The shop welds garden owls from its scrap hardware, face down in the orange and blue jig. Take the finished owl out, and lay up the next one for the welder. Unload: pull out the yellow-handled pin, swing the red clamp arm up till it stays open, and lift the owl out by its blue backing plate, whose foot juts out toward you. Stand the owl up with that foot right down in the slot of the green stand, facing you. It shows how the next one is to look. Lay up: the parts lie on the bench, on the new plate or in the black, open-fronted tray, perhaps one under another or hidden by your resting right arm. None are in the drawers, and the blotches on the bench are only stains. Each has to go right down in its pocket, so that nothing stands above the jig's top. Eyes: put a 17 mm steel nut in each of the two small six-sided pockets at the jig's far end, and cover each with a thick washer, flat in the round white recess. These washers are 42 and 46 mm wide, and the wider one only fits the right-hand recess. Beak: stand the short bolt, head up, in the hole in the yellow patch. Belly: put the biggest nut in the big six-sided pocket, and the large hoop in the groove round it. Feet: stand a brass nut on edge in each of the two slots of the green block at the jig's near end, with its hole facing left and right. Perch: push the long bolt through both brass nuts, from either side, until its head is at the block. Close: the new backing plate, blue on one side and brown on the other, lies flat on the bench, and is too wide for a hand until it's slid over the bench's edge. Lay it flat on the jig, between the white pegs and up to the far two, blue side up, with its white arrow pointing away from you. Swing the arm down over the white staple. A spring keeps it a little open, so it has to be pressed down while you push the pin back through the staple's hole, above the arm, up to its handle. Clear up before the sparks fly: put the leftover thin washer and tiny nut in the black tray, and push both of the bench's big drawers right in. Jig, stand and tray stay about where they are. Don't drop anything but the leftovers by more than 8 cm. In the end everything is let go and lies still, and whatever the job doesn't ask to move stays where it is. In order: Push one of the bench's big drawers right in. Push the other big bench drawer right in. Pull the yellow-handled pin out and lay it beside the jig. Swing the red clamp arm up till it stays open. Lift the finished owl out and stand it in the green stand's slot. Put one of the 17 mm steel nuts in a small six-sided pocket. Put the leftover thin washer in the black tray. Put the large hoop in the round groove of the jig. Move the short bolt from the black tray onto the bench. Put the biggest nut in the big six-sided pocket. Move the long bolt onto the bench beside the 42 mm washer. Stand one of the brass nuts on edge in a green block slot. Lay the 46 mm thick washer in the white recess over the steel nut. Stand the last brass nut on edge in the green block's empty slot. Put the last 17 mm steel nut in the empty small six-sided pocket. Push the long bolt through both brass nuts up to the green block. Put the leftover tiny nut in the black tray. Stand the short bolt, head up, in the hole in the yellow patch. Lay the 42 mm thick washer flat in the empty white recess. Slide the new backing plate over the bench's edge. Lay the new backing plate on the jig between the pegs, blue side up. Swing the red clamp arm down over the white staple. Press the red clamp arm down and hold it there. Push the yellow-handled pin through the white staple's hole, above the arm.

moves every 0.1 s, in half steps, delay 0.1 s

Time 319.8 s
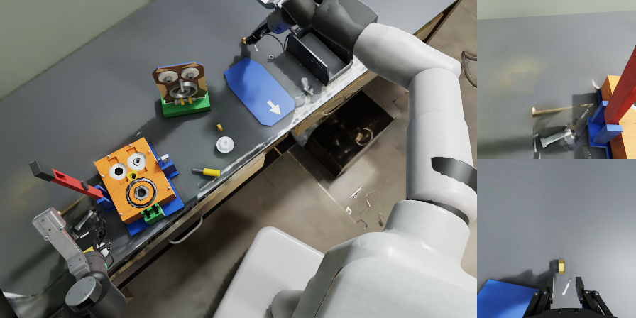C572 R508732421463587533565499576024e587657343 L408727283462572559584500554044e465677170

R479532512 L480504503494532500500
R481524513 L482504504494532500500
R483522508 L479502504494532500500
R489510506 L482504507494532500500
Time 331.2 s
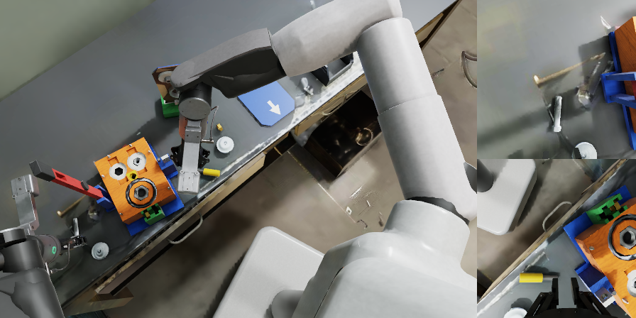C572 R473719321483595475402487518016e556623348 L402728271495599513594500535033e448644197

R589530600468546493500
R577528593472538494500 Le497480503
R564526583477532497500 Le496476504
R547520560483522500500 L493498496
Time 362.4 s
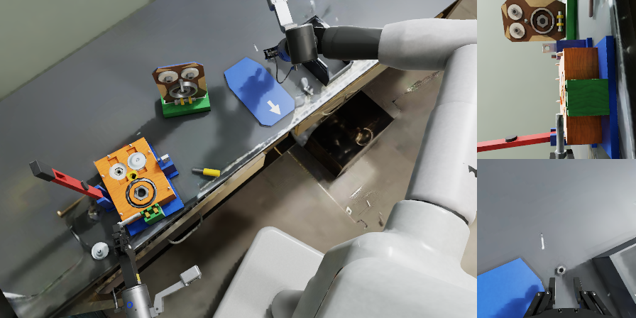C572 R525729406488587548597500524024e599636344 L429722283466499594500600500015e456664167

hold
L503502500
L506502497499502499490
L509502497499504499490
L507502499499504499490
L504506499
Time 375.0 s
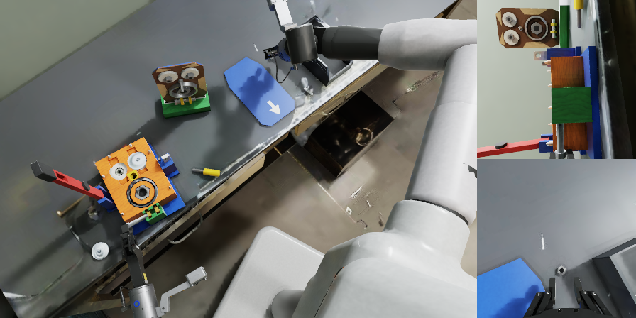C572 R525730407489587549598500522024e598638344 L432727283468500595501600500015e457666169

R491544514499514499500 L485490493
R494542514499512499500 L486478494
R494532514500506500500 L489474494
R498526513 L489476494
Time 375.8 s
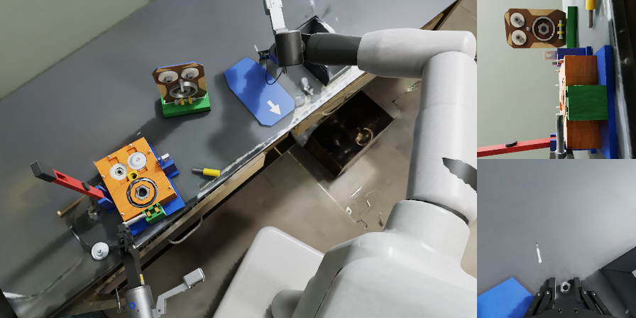C572 R523739411493587549599500514024e592645345 L432722283469500595501600500015e456664166

L489502494
L487502496
L490500496
L494500497
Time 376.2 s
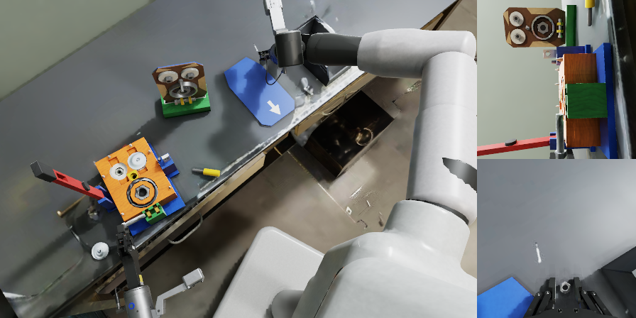C572 R523739411493587549599500514023e592645345 L431723282469500595501600500015e456663166

hold
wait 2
L501500501
L501502501500498500490
L504502501500496500490
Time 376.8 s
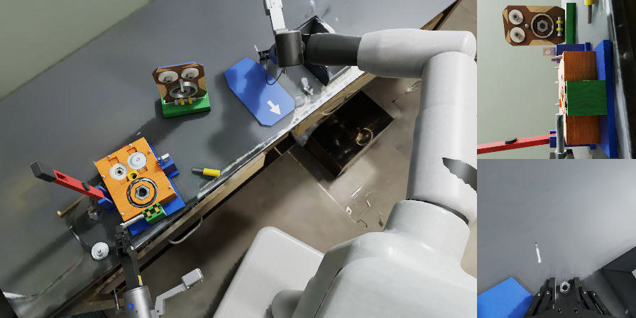C572 R523739411493587549599500514023e592645345 L430723282467500595500600500015e456664166

L508504503501496499490
L508506503
L506508503
L503508500
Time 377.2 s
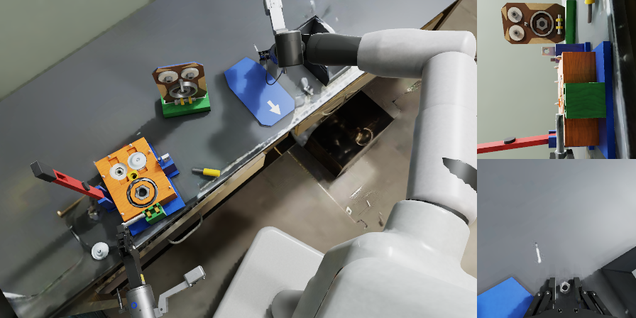C572 R523739411493587549599500514023e592645345 L431724282466500594501600500015e456665167

L503508500
L503508500
L503508500
L504508501
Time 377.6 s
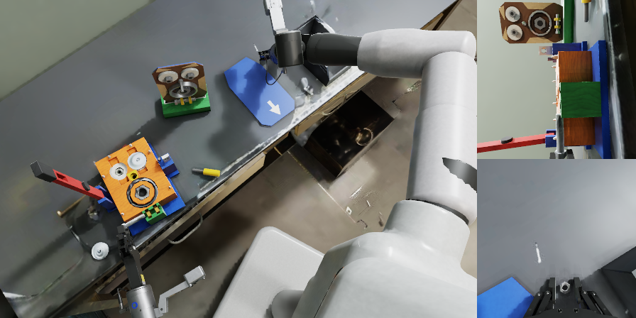C572 R523739411493587549599500514023e592645345 L431725282466500594501600500015e457665167

L504508501
L504508501
L503508500
L503508500
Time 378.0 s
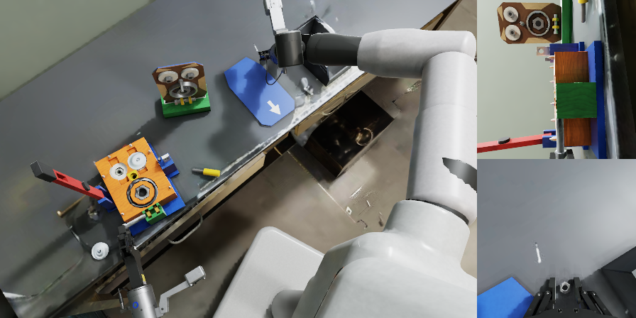C572 R523739411493587549599500514023e592645345 L431726282466500594501600500015e457666168

L504510501
L504510501
L508506503
L510502504
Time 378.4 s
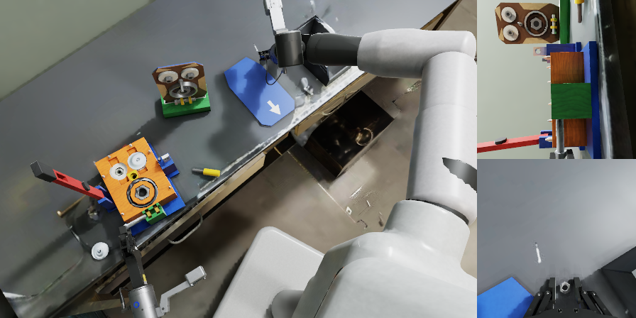C572 R523739411493587549599500514023e592645345 L431728282466500594501600500015e457667169

L510500504
L510500504
L510502504
L511502506
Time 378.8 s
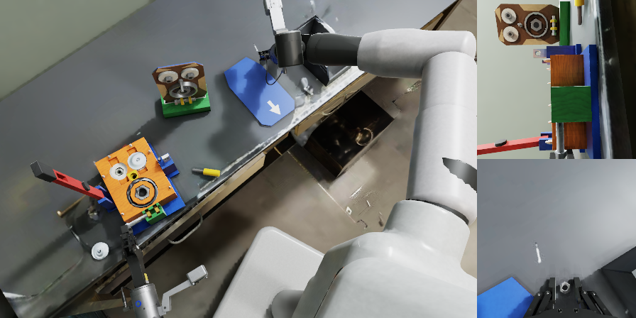C572 R523739411493587549599500514023e592645345 L432728283466500594501600500015e458668169

L513502507
L514500509
L517500509
L520500509
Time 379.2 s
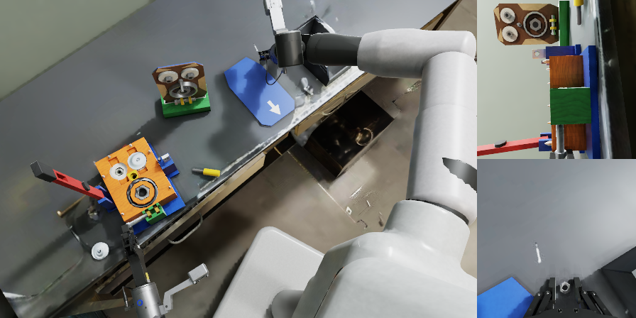C572 R523739411493587549599500514023e592645345 L432728283464500593500600500015e458668169

L500500500500500500490
hold
hold
hold
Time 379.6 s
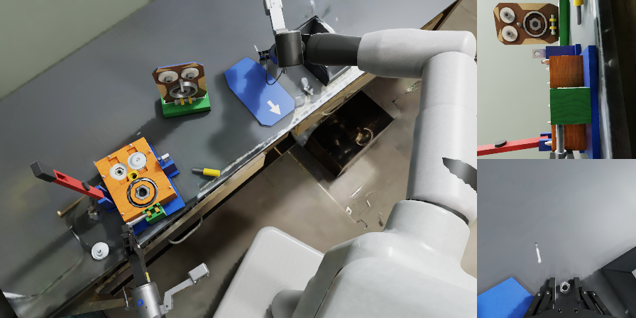C572 R523739411493587549599500514023e592645345 L432728283464500593500600500015e458668169

hold
L506500503
L507500504
L507500504
L507500504
L507500504
L507500504
L507500504
L507500504
L507500504
L507500504
L507500504
L507500504
L507500504
L507500504
L507500504
L507500504
L507500504
L507500504
L507500504
L507498504
L508498503
L508498503
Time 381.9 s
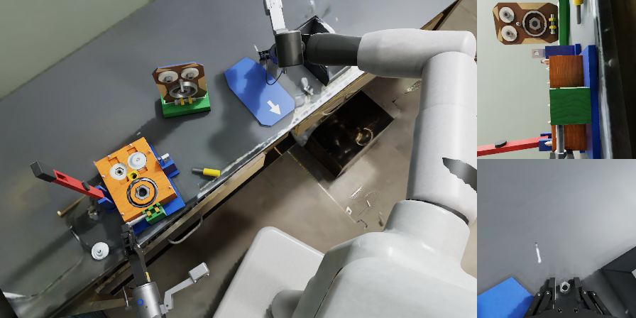C572 R523739411493587549599500514023e592645345 L432728283464500593500600500015e458668169

L507500501
L507500501
L507502501
L507502501
L506502503
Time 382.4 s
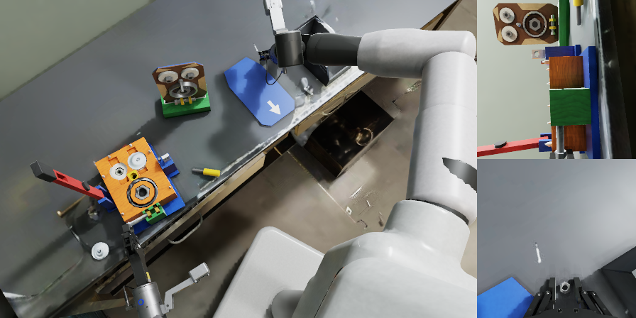C572 R523739411493587549599500514023e592645345 L433728284464500593500600500015e458668169

L503500503
L506500503
L508500503
L508500503
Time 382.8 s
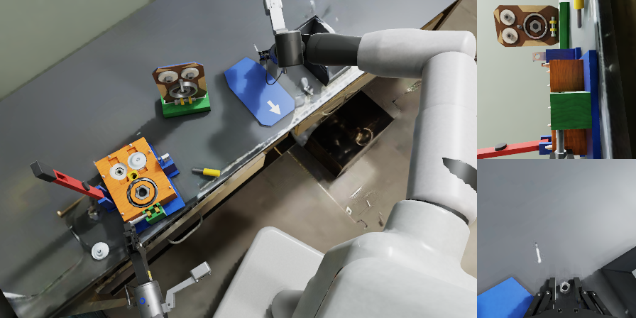C572 R523739411493587549599500514023e592645345 L434728284464500593500600500015e458668170

L508502503
L507502504
L508502506
L510502504
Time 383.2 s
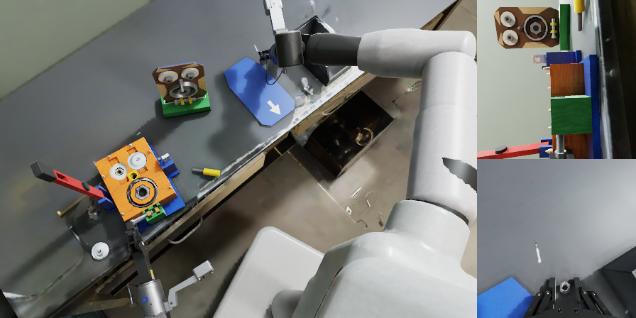C572 R523739411493587549599500514023e592645345 L435728285464500593500600500015e458669170

L508502503
L507500501
L504502501
L506502503
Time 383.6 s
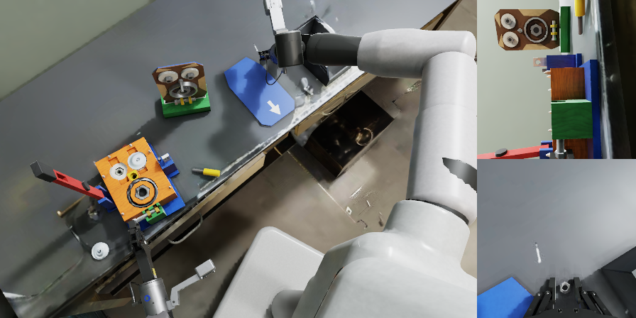C572 R523739411493587549599500514023e592645345 L436728286465500594500600500015e458669170

L507502504
L508502503
L508502503
L510502504
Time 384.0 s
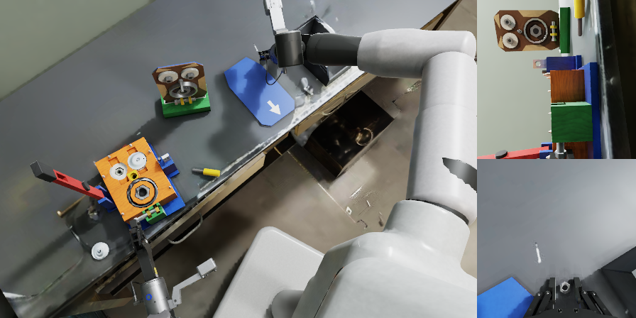C572 R523739411493587549599500514023e592645345 L437728286464500593500600500015e458669171

L510502504
L510500504
L511500503
L511500503
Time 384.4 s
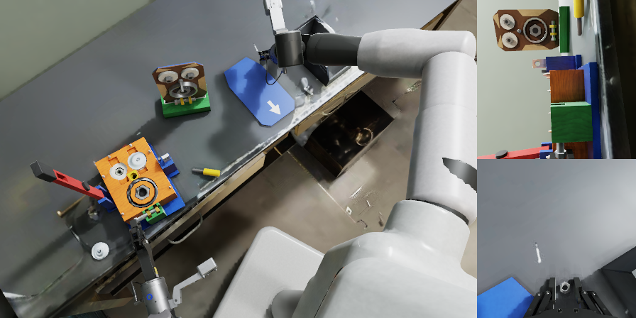C572 R523739411493587549599500514023e592645345 L437728286464500593499600500015e458669171

L511500503
L510500502
L510500502
L510500504
L510500504
L508500503
L508500503
L508500503
L508500503
L508500503
L508500503
L508500503
L508500503
L507500504
L507500504
L508500503
L506500503
L500500500500500500490
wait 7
R500500500500502500477 L492500494
R500500500500502500477 L483500488
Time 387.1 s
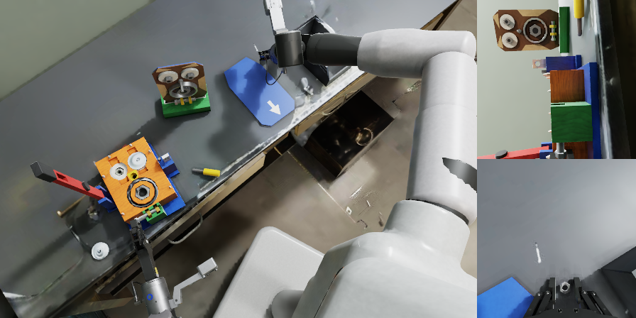C572 R524739411493587549599500514013e592645345 L437728286464500593500600500015e458669170

R499498501500500500488 L473500484500502500490
R499498501500500500489 L465500481
R499478501500500500489 L468490481
R499460501500500500489 L475482486501500501490
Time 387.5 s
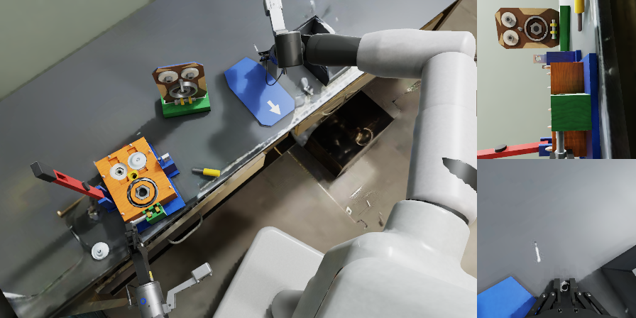C572 R524739410494587549599499514012e593644345 L434727283465500594501600500015e458667169

R507432504501492504490 L485474493
R516416504503482509490 L487470496
R547408510504466504490 L492480497
R573410509504454501490 L490492496
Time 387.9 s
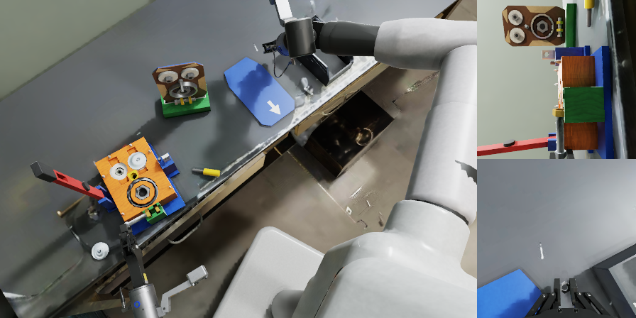C572 R526724410482587547596504529012e601633343 L433723283466499594501600501015e457665167

R604434518506456494490 L492500497
R619456521506458489490 L492500497
R613488518502466490490e517424472 L492500497
R606508522500476494490e502444484 L492500497
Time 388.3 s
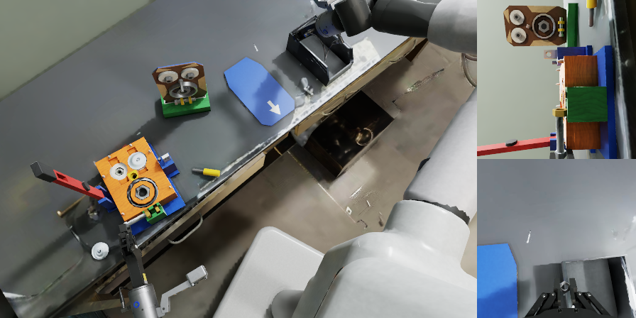C572 R544714413470586541581501558012e611617337 L433723283466499594501600501015e456665166

R580528517500486494490 L492500497
R555534511497492497490 L494500497
R523546503
R510558504
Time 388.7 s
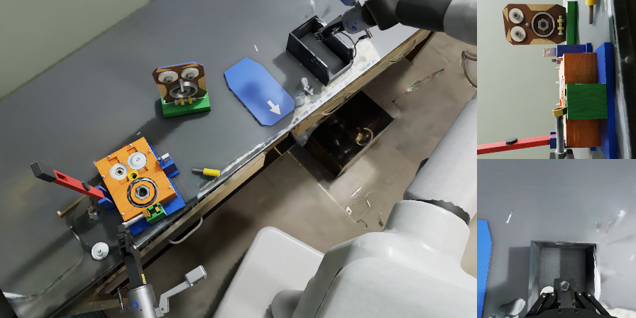C572 R556721415468587538576500565012e611614336 L432723282466499594500600501015e456665166

R500556497
R501542499
R503522503
R503506503
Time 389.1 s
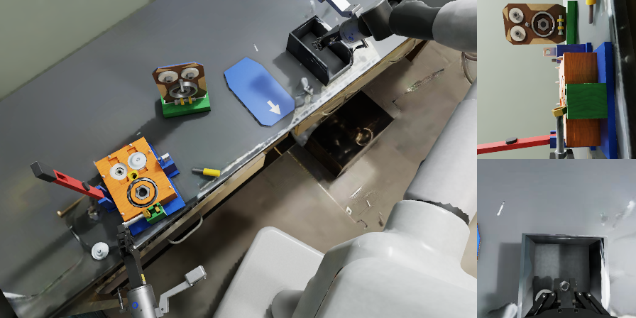C572 R556730415468587537576501565012e609618338 L432723282466499594500600501015e456665166

hold
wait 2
L501500499500498500490
L501500499501496501490
L506500500501496501490
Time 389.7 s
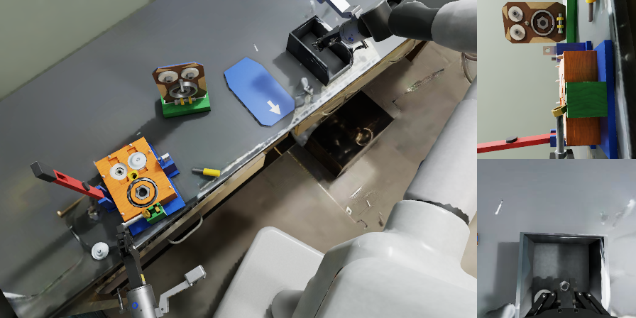C572 R556730415468587538576500565012e609618338 L431723282464499593499600501015e457665166

L508502500501496501490
L506500500501496501490
L506500500503494500490
L506502500
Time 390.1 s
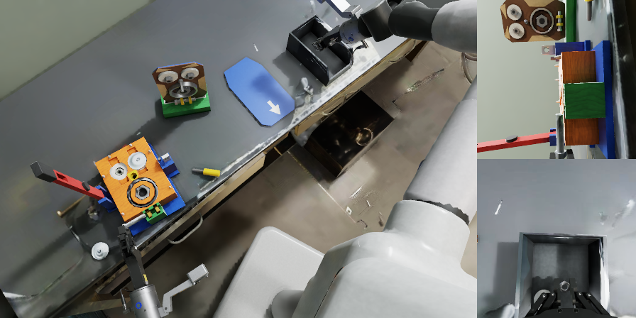C572 R556730415468587538576500565012e609618338 L432723282461498592498600501015e457666166

L507508501
L503506500
L500504500
L500506500
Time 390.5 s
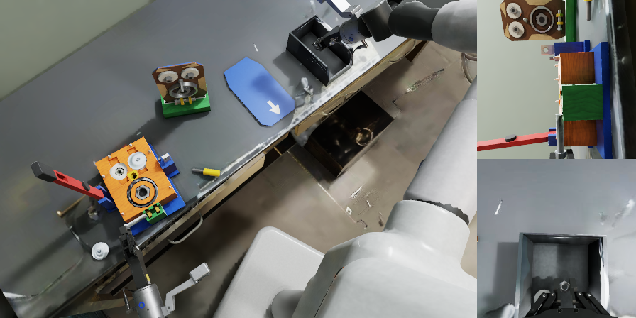C572 R556730415468587538576500565012e609618338 L432724282461498592499600502015e458667167

L501506501
L503508500
L503508500
L501508501
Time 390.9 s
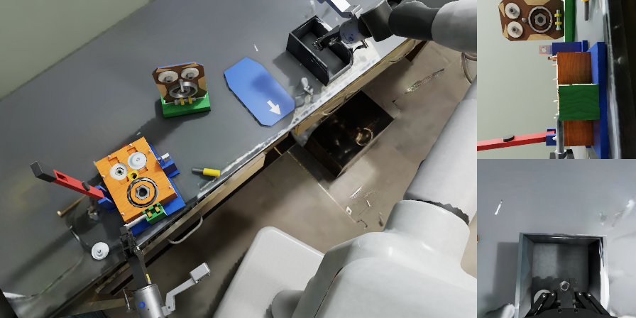C572 R556730415468587538576500565012e609618338 L432725282461498592499600502015e458668168

L501506501
L501506501
L503508500
L503508500
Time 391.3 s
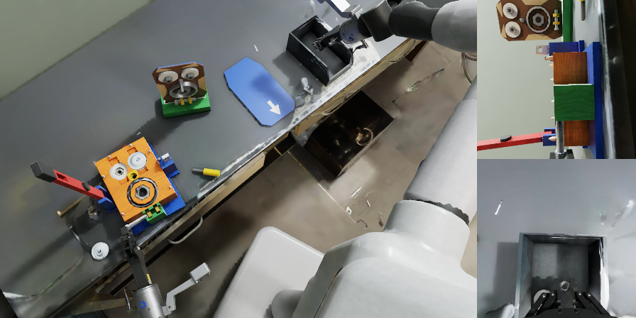C572 R556730415468587538576500565012e609618338 L432727282461498592499600502015e458669168

L503506500
L504504501
L507502504
L507502504
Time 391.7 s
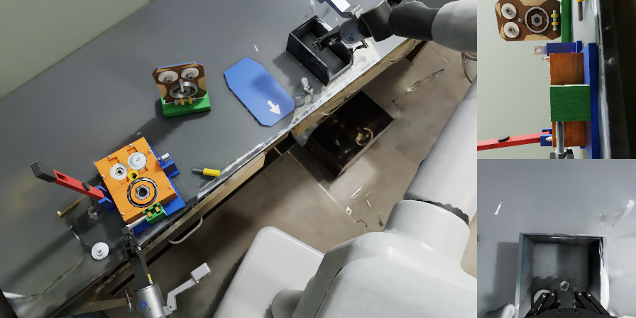C572 R556730415468587538576500565012e609618338 L433728282461498592499600502015e459669169

L507502504
L507500504
L510500504
L511500506
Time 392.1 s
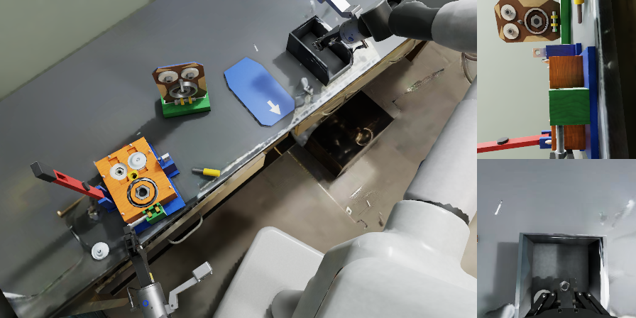C572 R556730415468587538576500565012e609618338 L434728283461498592499600502015e459670169

L511500506
L511500506
L511500506
L510500504
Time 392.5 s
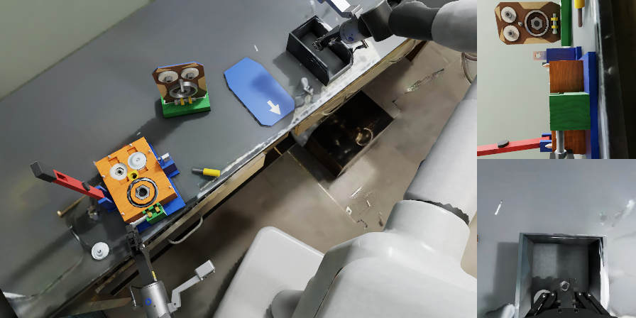C572 R556730415468587538576500565012e609618338 L435728284461498592499600502015e459670170

L510500504
L510500504
L511500506
L513500507
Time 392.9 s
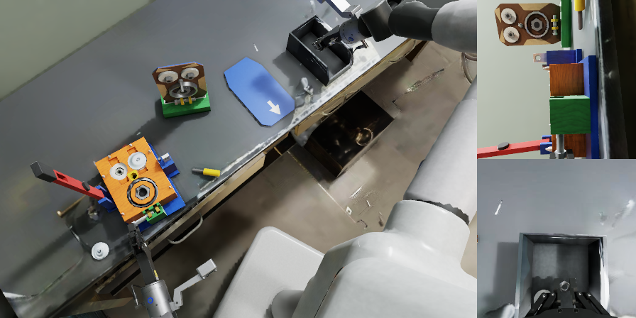C572 R556730415468587538576500565012e609618338 L436728284461498592499600502015e459670170

L511500506
L511500506
L511500506
L511500506
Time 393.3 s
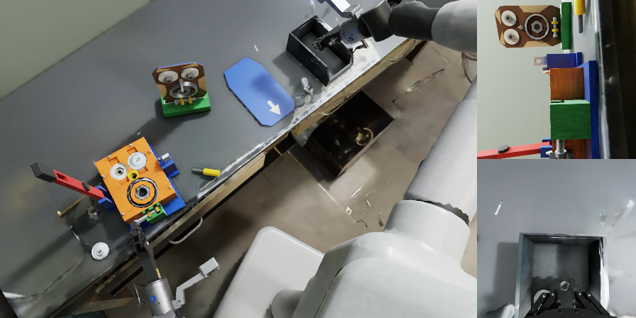C572 R556730415468587538576500565012e609618338 L438728285461498592499600502015e459671171

L511500506
L511500506
L513500507e509510497
L511500506e507510496
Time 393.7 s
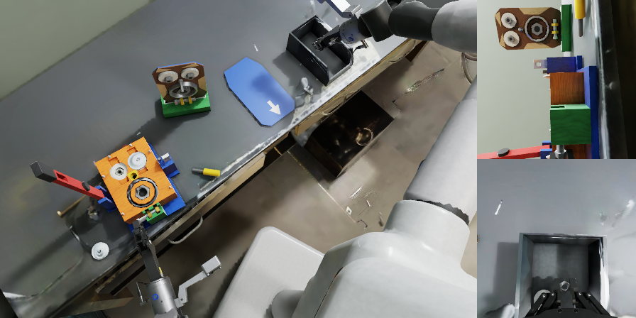C572 R556730415468587538576500565012e609618338 L439728286461498592498600502015e460671171

L508500503
L510500504
L510500504
L511500506
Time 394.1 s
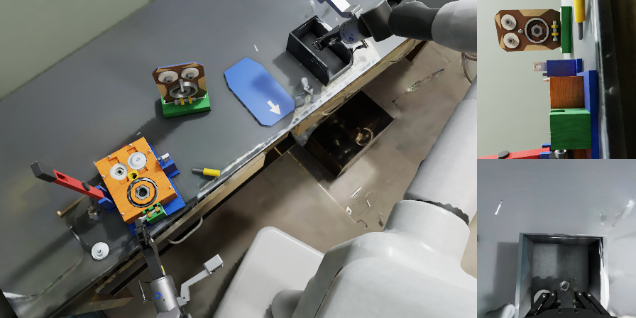C572 R556730415468587538576500565012e609618338 L440728287461498592499600502015e461672171

L513500504
L514500506
L514500506
L513500504
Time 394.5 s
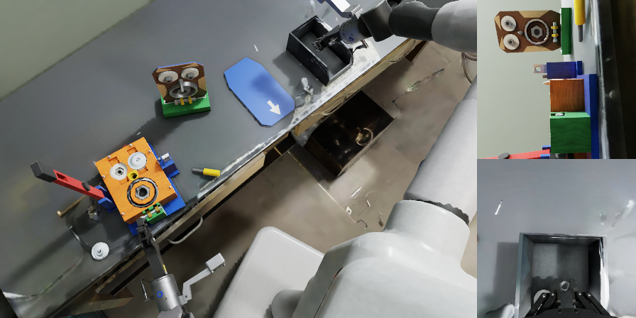C572 R556730415468587538576500565012e609618338 L441728287460498592499600502015e461673171

L508500503
L508500503
L508500503
L507500501
L507500501
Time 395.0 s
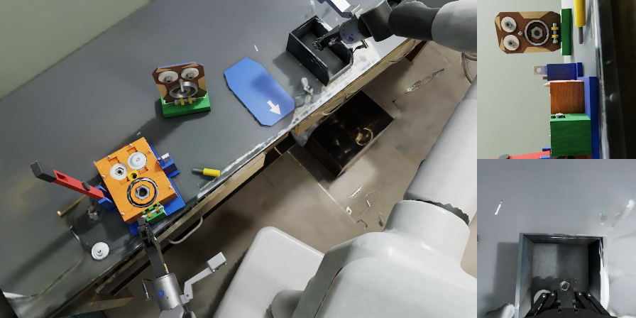C572 R556730415468587538576500565012e609618338 L441728288460498592498600502015e461673171

L500500500
hold
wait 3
R500500500500500500514 L500500500500500500514
R500500500500500500514
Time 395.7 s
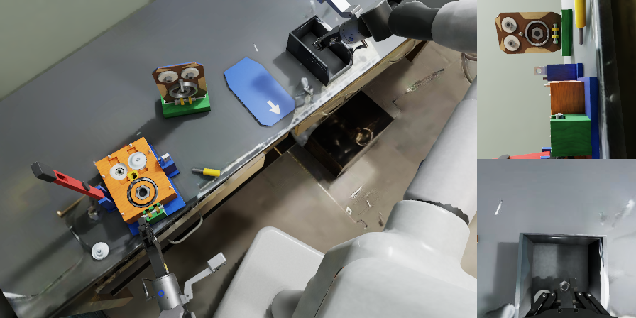C572 R556730415468587538576500565013e609618338 L442728288460497592499600502016e461673171

R500500500500500500511
L500500500500500500494
L500500500500498500491
L500500500500498500493
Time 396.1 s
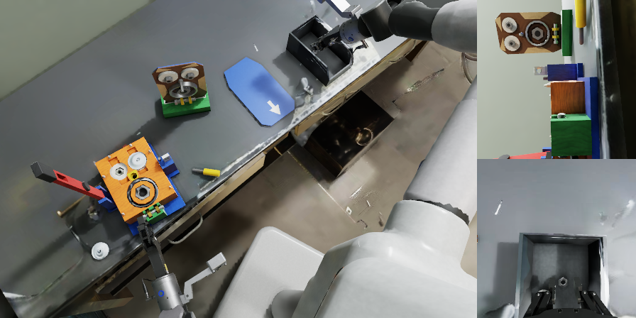C572 R556730415468587538576500565024e609618338 L442728288460497592499600502020e461673171

hold
hold
hold
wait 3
R500478500 L503498483
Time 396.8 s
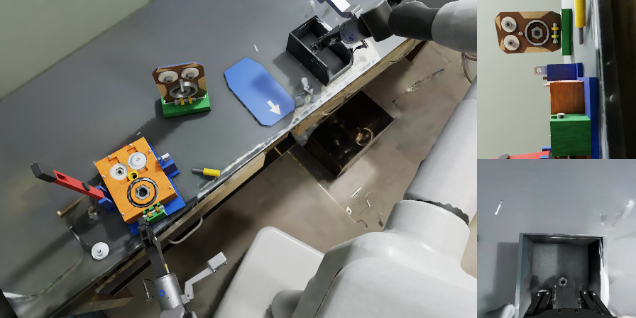C572 R556730415468587538576500565024e609617338 L442728288460498592499600502018e461672170

R500456500 L507494465
R499442501503500503500 L496474439500500489500
R499440499504500504500 L480454425500498477500
R497448483511500511500 L461438429502492456500
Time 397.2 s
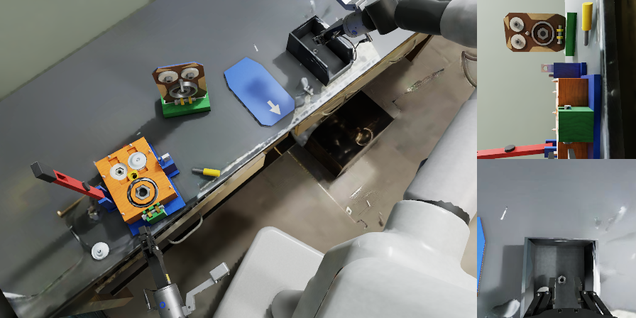C572 R556720415467586539576500565024e611612335 L442723278460500592508600503018e461667161

R496456470521500519500 L457436439504490441500
R506476435524500519500 L457430453506490438500e517436411
R508482411527500519500 L452434460505490436500e522442420
R510504387524498516500 L452434465505488436500
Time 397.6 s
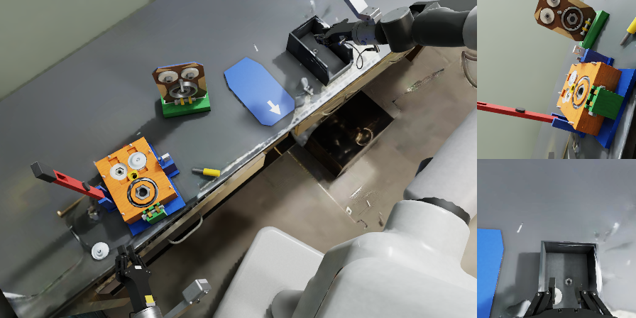C572 R555711405455570555576498565024e614604330 L435712268459519589553584507018e462654144

R510520376521498513500 L449430468505488439500
R511546377517500512500e478516527 L445426472505490439500
R511564386513500513500e468550551 L440424472502490439500
R512580401506498511500 L434420470501490441500
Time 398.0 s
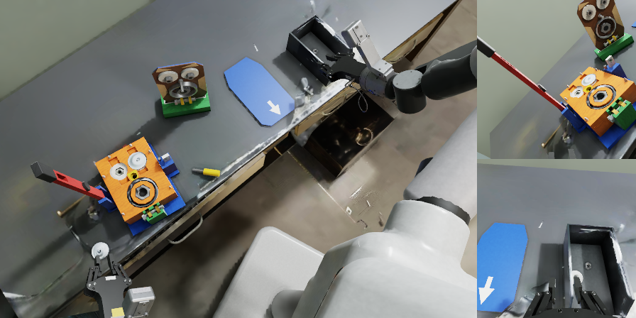C572 R556716384447554566576495565024e613606331 L426701262466538586587548513018e465644135

R511576422503500514500 L430418468502490442500
R508558451503502511500 L430428465501492452500
R506544463500500506500 L434438464499492459500
R504524482 L448456470499492470500
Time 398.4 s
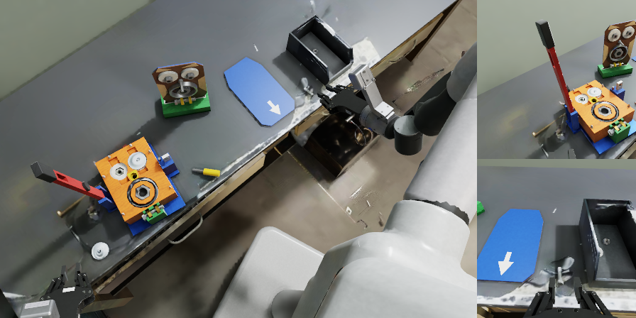C572 R557727373443547567576500565024e609618338 L416688256481549585598509517018e467637131

R504512493 L461466477502494482500
R503504500 L479484487502498490500e501506499
L486494491e501508499
L496502496
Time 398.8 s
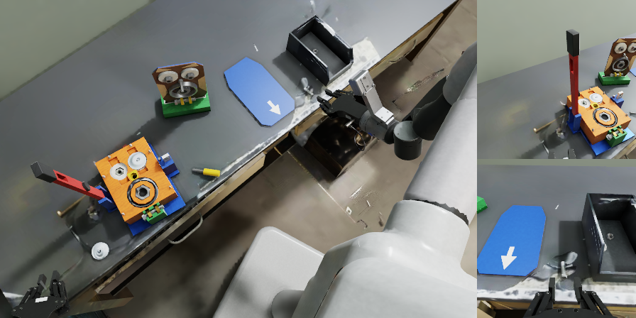C572 R557728372443547567576500565024e609621339 L411684254483550585598501519018e467637131

L497502497
L496500496
L496502496
L497500497
hold
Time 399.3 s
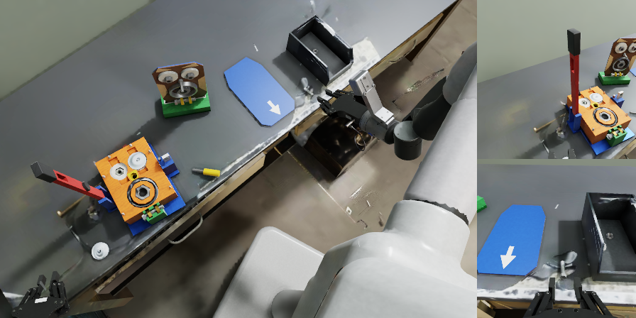C572 R557728372443547567576500565024e608621339 L411684254483550585598500519018e467637131

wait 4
R493512510
R484524518
R476528524
R473530524
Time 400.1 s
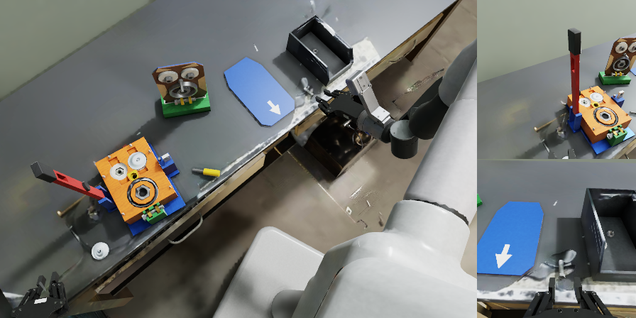C572 R556733375443548567576500565024e608624340 L411684253483550585598500519018e467637131

R476524521501500501500
R479520518
R483516514
R484514513
